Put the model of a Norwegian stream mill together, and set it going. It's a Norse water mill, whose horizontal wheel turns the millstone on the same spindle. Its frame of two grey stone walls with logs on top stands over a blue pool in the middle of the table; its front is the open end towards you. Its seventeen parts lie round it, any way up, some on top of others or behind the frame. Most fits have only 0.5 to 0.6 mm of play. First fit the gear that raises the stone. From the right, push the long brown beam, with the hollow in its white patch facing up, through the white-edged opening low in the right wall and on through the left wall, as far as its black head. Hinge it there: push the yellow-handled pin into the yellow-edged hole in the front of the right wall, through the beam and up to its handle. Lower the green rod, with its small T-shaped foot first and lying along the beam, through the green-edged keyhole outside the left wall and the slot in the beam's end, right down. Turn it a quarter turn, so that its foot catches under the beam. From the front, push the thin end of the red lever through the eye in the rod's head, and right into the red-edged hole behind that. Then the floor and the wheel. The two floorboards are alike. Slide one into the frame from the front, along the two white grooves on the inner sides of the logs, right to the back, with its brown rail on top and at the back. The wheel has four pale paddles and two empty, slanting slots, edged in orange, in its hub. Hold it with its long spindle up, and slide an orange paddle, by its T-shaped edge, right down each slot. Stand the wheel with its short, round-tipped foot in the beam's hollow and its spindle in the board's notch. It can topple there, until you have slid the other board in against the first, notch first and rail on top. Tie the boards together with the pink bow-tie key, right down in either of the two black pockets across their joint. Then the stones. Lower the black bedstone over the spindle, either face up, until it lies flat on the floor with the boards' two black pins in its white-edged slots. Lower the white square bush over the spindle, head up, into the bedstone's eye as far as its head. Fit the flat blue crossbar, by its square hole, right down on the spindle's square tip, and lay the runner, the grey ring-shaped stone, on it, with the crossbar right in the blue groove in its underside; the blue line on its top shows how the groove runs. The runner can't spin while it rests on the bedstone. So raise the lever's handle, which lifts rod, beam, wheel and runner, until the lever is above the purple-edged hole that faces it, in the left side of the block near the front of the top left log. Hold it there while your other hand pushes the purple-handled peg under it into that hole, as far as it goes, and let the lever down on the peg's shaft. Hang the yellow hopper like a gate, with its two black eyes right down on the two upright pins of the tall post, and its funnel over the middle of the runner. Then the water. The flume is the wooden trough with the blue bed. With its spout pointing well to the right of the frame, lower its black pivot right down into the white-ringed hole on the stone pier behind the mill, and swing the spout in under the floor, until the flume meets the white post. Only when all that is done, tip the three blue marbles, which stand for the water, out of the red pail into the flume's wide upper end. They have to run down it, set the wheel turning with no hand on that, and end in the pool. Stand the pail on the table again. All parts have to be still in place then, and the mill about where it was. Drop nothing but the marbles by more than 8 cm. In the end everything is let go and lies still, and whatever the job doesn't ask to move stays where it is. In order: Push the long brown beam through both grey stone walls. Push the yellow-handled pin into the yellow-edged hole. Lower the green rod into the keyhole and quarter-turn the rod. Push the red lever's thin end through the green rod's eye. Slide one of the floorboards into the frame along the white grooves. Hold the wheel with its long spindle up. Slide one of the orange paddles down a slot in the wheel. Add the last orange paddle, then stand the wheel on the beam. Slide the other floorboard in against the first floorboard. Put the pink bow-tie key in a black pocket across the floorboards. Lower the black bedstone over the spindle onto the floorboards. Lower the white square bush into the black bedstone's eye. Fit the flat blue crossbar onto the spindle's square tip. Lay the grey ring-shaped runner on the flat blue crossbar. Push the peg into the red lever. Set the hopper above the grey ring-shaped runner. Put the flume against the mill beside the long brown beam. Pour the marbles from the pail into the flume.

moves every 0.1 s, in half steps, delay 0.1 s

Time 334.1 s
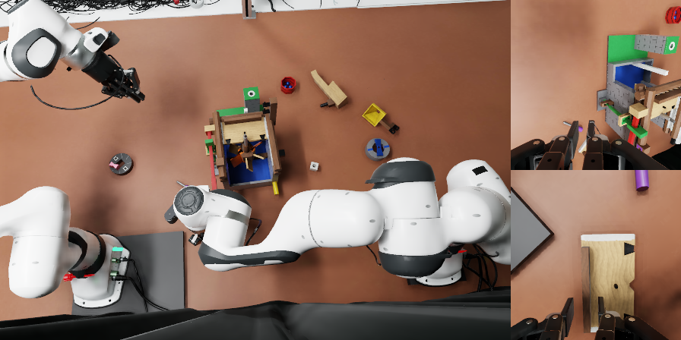C569 R460777301500600499558501581031e568660287 L411727392552584483586450512015e319644298

R494506501
hold
hold
R503496500
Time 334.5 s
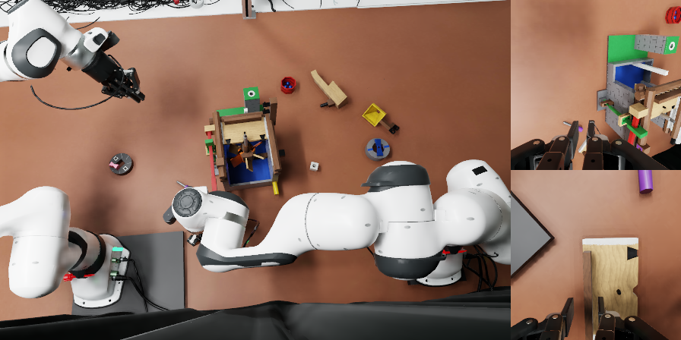C569 R459779301499600500558500581031e567662286 L411727392552584483586450512015e319644298

R504496501
R506498499
R506498499
R506498499
R506498499
R506498499
R506498499
R506504499
R507510497500498497500
R507520497
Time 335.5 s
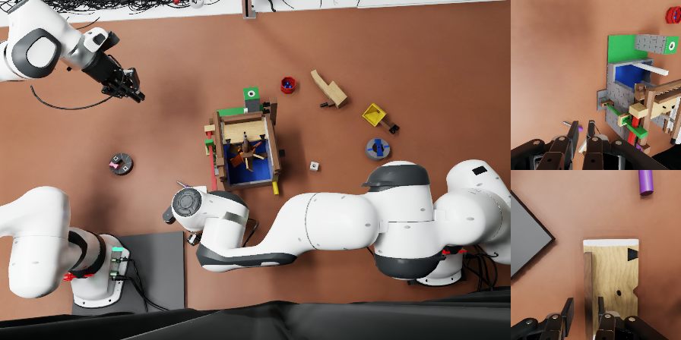C569 R459779301499600500558501582031e567662286 L411727392552584483586450512015e319644298

R506528499
R504534498
R502538497
R498530496
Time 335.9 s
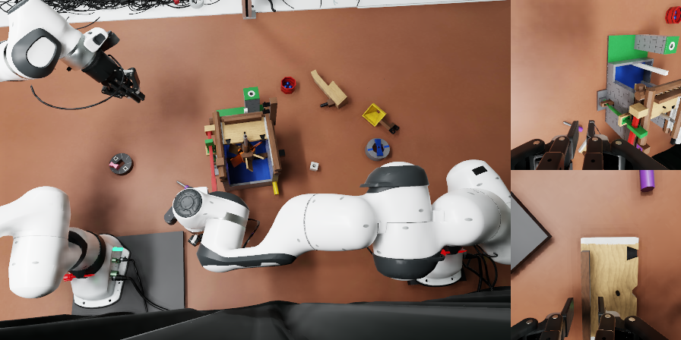C569 R460781301501600500557500582031e566663286 L411727392552584483586450512015e319644298

R494528498
R491526499
R488524499
R487524501
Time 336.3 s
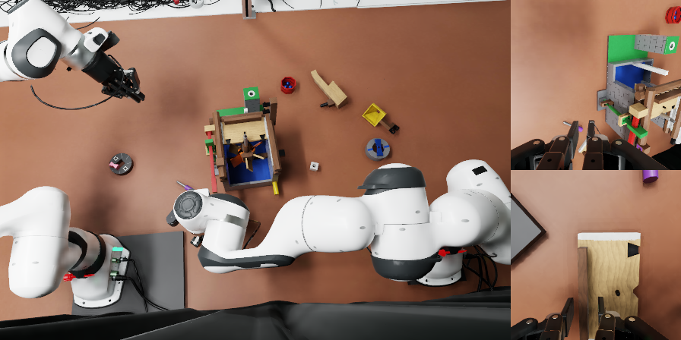C569 R461784301502600500557499582031e566664286 L411727392552584483586450512015e319644298

R486524500
R486524500
R484526498
R484522498
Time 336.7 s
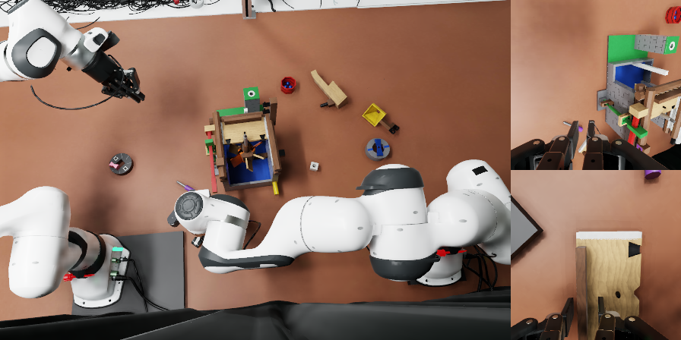C569 R461786301502600500557499582031e565665286 L411727392552584483586450512015e319644298

R483518500
R483512500
R483510500
R483510500
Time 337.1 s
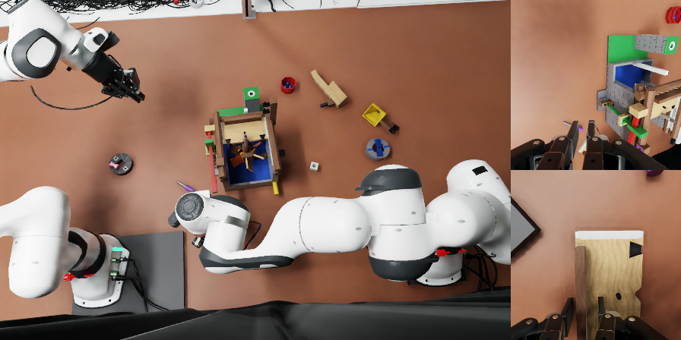C569 R462787301502600500557499582031e565666286 L411727392552584483586450512015e319644298

R483510500
R486510500
R490508500
R493504500
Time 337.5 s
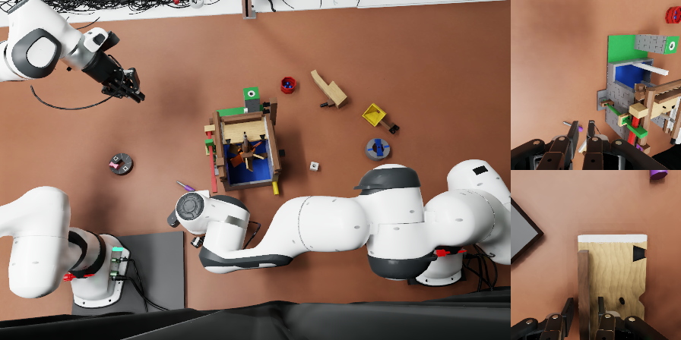C569 R460788301501600499557500582031e565666286 L411727392552584483586450512015e319644298

hold
hold
hold
hold
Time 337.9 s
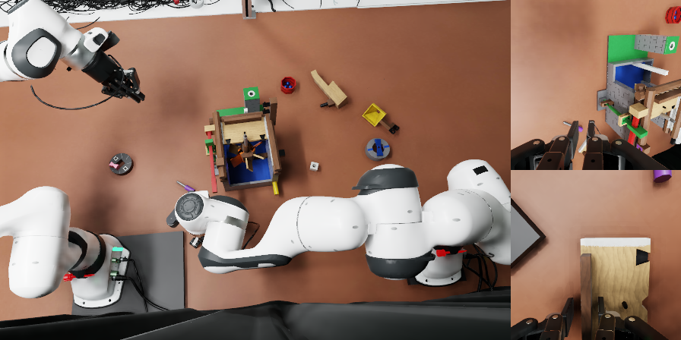C569 R459789301500600500557500582031e564667286 L411727392552584483586450512015e319644298

hold
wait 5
R503500502500502500470
R503500502500502500470
R504500501500502500474
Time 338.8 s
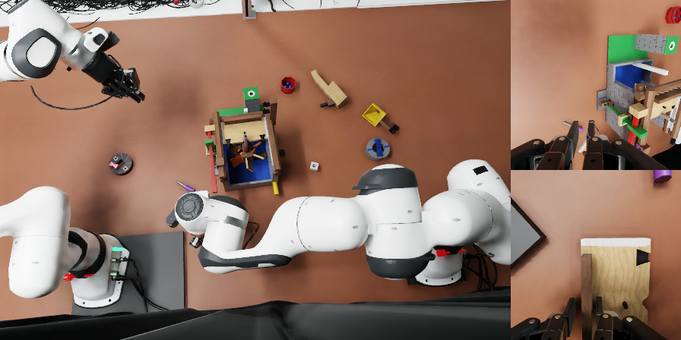C569 R459789301500600500557500582022e564667286 L411727392552584483586450512015e319644298

R504500501500500500484
R503500500500500500489
R503500500500500500489
R503500500500500500489
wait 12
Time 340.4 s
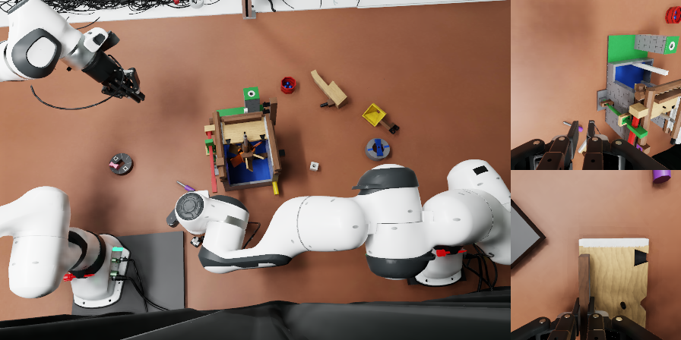C569 R459789301500600499557501582011e564667286 L411727392552584483586450512015e319644298

hold
R503480500
R503462500
R504436501501496498490
R507414500501492498490
R538396502501482498490
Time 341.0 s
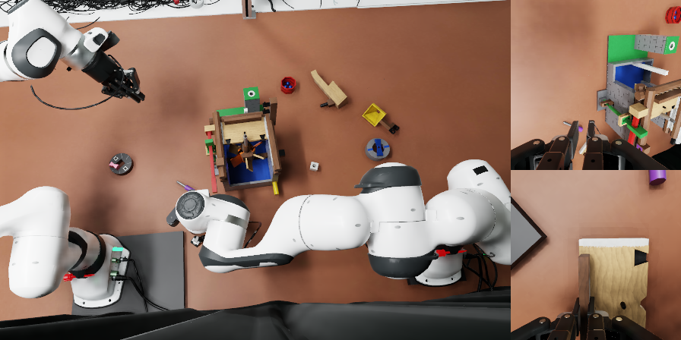C569 R459786301499600500557501582011e566664287 L411727392552584483586450512015e319644298

R568388504500472497490
R603386507500464497490
R628388510500460497490
R642390507500458497490
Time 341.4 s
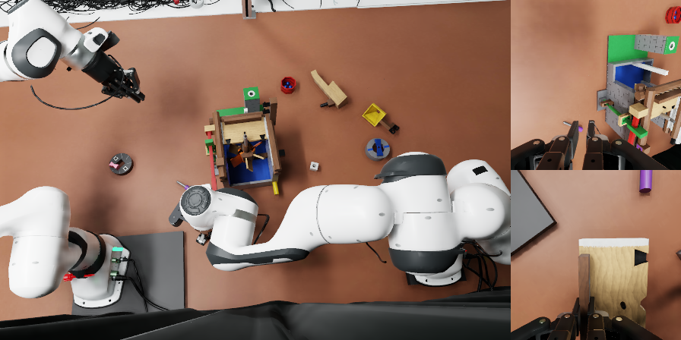C569 R466772302500600500545500589011e573653288 L411727392552584483586450512015e319644298

R646394508498456499490
R645396507499456502490
R642398507498456503490
R636394508498456506490
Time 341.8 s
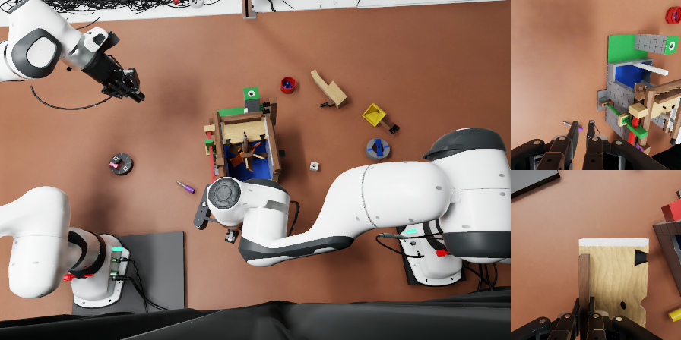C569 R487759302503600501525499597011e590636292 L411727392552584483586450512015e319644298

R628390510498456506490
R570406530497458508490
R514424549497460505490
R485450548498472503490
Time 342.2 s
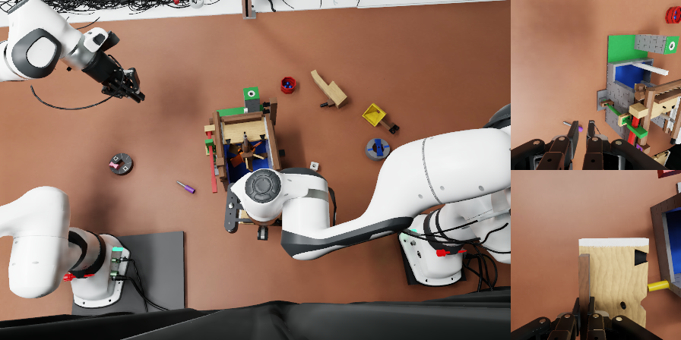C569 R503747303501600500502500600011e609626300 L411727392552584483586450512015e319644298

R464480558500478500490
R454498555501482498490
R445504554501484498490
R443506553501490498490
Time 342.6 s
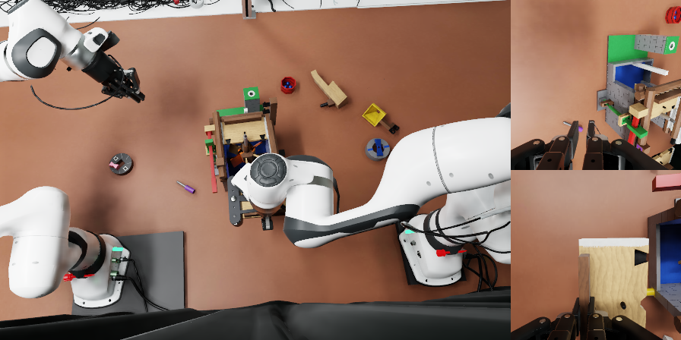C569 R503745308499600499489501599011e611625302 L411727392552584483586450512015e319644298

R447506548501494498490
R450504543
R455498537
R457496533
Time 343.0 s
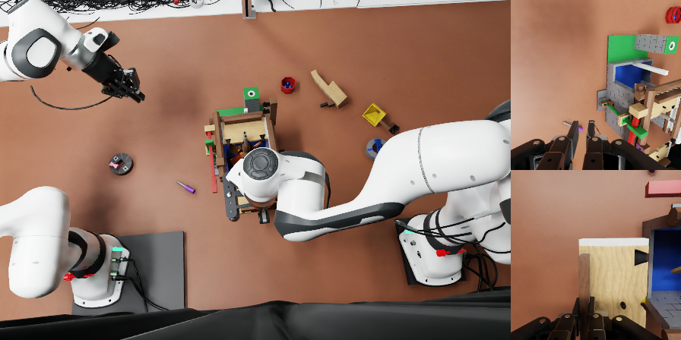C569 R501748313501600500485500599011e607627301 L411727392552584483586450512015e319644298

R459494534
R460494536
R460494536
R460494533
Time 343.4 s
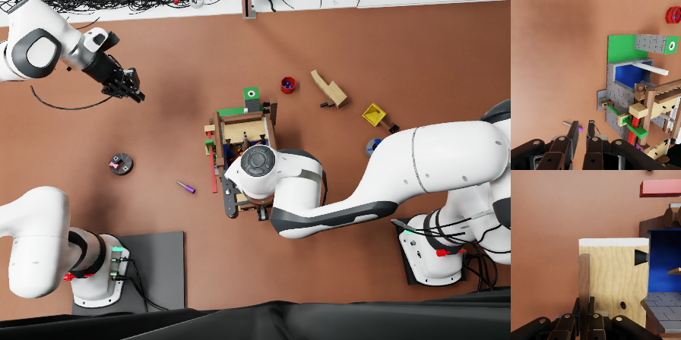C569 R501749315502600500485500599011e605627301 L411727392552584483586450512015e319644298

R460490528
R459488523
R461486521
R462486520
